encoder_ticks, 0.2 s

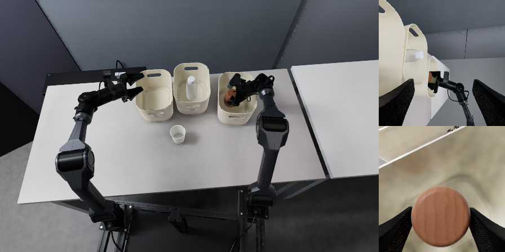R joints -4 126 -100 36 59 -78, 499 -285 106, 31 43 -85, 78 -63 -4, 75. L joints -6 108 -86 -85 59 19, 477 140 302, 51 -83 -20, -1 -24 97, 82. Camera -144 -29 1062, 46 -2 -89, -9 -100 -2
2005,3485,913,2456,2720,1159,75,1983,3281,1067,1081,2719,2263,82

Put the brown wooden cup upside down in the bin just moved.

2016,3519,934,2453,2666,1113,60,1985,3275,1069,1081,2714,2265,81
